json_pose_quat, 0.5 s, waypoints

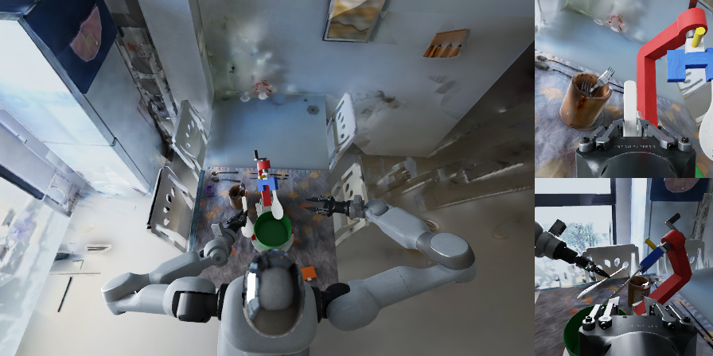R 435 -162 304, 24 91 -34, 97 -26 0, 38. L 433 122 192, 82 -30 -49, -4 -88 47, 22. Camera -87 26 1425, 50 -1 -87, 3 -100 2
{"right": {"position": [0.435, -0.162, 0.304], "rotation": [0.352, -0.649, -0.498, -0.455], "gripper": 0.038}, "left": {"position": [0.433, 0.122, 0.192], "rotation": [0.225, 0.859, 0.097, 0.450], "gripper": 0.022}}

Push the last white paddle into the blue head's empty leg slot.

{"right": {"rotation": [0.352, -0.649, -0.497, -0.455], "gripper": 0.039}, "left": {"position": [0.435, 0.056, 0.206], "rotation": [0.311, 0.799, 0.088, 0.507], "gripper": 0.000}}
